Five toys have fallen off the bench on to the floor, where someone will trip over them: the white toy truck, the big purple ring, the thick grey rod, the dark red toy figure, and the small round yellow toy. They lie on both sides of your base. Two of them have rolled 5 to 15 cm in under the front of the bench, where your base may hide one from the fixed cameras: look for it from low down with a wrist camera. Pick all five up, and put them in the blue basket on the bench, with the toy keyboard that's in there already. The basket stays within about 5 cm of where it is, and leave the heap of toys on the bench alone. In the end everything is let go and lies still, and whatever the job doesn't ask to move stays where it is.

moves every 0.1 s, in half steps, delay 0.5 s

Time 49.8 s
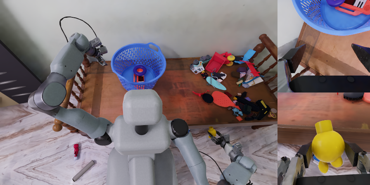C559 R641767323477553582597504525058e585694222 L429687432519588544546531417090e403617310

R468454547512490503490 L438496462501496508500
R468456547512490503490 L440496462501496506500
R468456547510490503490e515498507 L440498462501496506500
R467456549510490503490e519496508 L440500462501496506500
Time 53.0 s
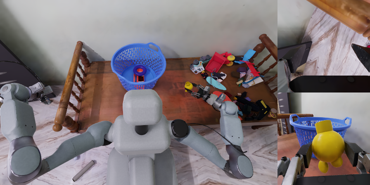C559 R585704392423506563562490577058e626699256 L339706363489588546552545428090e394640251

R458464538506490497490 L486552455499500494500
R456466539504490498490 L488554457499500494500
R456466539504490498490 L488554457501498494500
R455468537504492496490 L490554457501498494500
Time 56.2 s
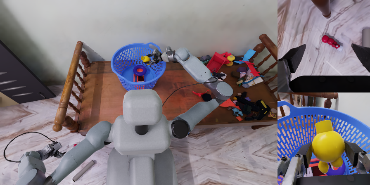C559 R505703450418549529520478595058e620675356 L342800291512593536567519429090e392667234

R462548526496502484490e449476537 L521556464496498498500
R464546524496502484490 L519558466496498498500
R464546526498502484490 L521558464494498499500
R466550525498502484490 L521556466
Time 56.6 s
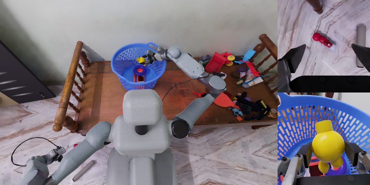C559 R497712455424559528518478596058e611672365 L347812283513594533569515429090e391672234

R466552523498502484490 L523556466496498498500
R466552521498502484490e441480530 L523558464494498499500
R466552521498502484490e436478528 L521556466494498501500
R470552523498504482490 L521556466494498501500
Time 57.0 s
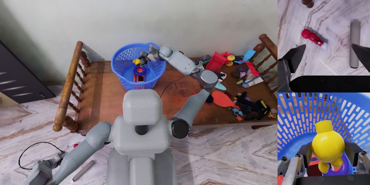C559 R490721459431567527516478596058e602669372 L351822276514595529570512429090e390677233

R470550523498506482490 L523556464492498501500
R470554519500504484490 L521556464492498501500
R472554517500504484490 L521554468494500501500
R477550514499504486490e437488514 L519548470494500501500
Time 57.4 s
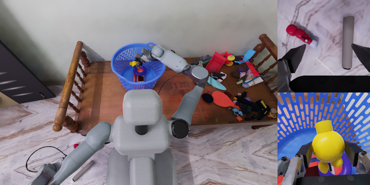C559 R483732463439575526515478596058e591667378 L355833268514596525570508429090e389684233

R479538514501504488490e441482510 L516540476
R489528515503504490490 L512530483498498500500
R489520511501502494490 L509524487
R491518507499502494490 L505520489498500500500
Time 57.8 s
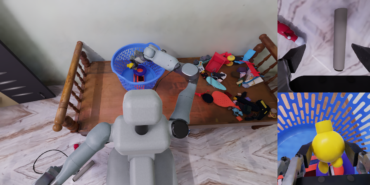C559 R477743467450582528515477596058e578666383 L360845260514597519570504429090e390691232

R492518505499502494490e468492503 L505516491
R490514503e472488501 L505512493498500502500
R495510507502502496490 L504512496
R495508507 L506512499
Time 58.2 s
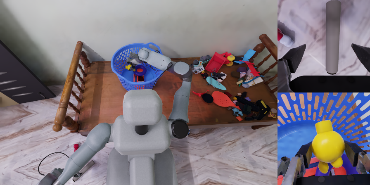C559 R473750469456585529515475596058e569664385 L364852255514598516571501429090e390696232

R492508503500502496490 L504512498500500500500
R492510503 L503510494
R494506501 L500506498
Re492494499
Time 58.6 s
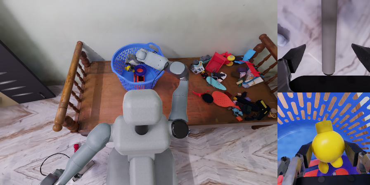C559 R472753470460587529516475596058e564664386 L365854253514598514571500429090e391698232

Re494492499
hold
R496496500
R496498500
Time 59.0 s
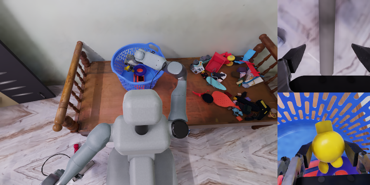C559 R470755470462588529516475595058e561664386 L366856252514598514571500429090e391700231

R496498500
hold
hold
hold
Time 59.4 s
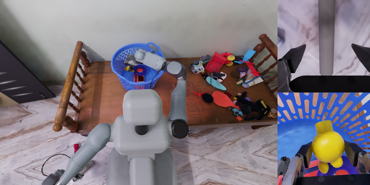C559 R471755470462588529516475596058e560663386 L366856252514598514571500429090e391700231

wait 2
R496526504 L500528502498500500500
R493548507502500498490 L498550502
R496560500 L498552502
R498550500 L498542496
R500532504 L501528494
R500528504 L502522496
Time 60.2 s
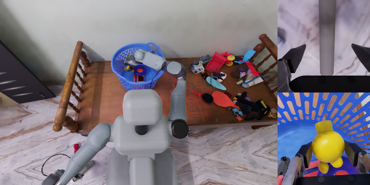C559 R470757471461587530516474595058e559665387 L365860253514598514571500429090e391703232

R498524502 L504522498
R500524502 L504520498
R500522502 L506516497
R502520502 L506514497
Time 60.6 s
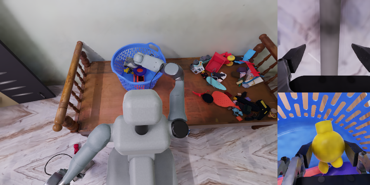C559 R469765471462588530516474595058e558669388 L365867253513598514571500429090e392710233

R502520500 L506516497
R500520500 L504516498
R500516500 L504510496
R502510500 L504504496
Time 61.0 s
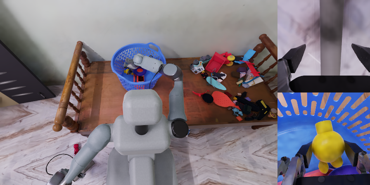C559 R468769472462587530516474595058e556672389 L365871254513598514571500429090e392715234

R504504502 L505502493
R504504500 L506502495
R504504500 L506500495
R502504500
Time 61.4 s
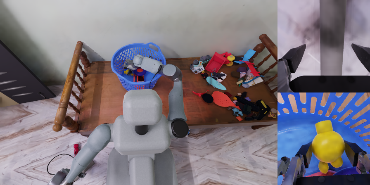C559 R468771472462588530516474595058e556673389 L365873254513598514571501429090e393717235

R502504500
hold
hold
hold
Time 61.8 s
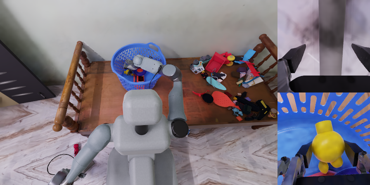C559 R468771472462588530516474595058e556673389 L365874253514598514571500429090e393717235

R500500500500500500528 L500500500500500502460
R500500500500500500528 L500500500500500502460
R500500500500500500524 L498500502500500500460
R500500500500500500508 L496500502500500502460
L496500502500500502460
